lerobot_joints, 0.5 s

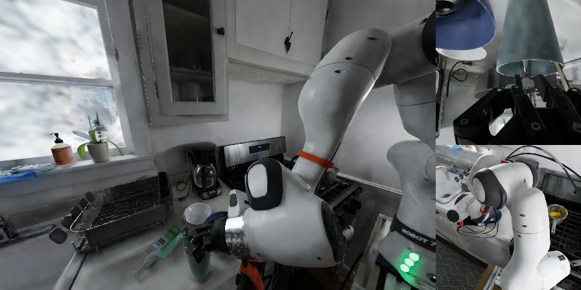R joints 47 25 20 -121 -110 139 134, 346 587 146, 75 34 -57, -42 91 0, 29. Camera 48 671 495, 85 -48 -22, -50 -87 -3
{"j1.pos": 47.1, "j2.pos": 24.7, "j3.pos": 20.2, "j4.pos": -120.6, "j5.pos": -109.8, "j6.pos": 138.9, "j7.pos": 134.4, "grip.pos": 33}

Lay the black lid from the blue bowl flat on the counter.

{"j1.pos": 39.4, "j2.pos": 12.4, "j3.pos": 21.3, "j4.pos": -128.2, "j5.pos": -81.6, "j6.pos": 156.0, "j7.pos": 95.5, "grip.pos": 33}
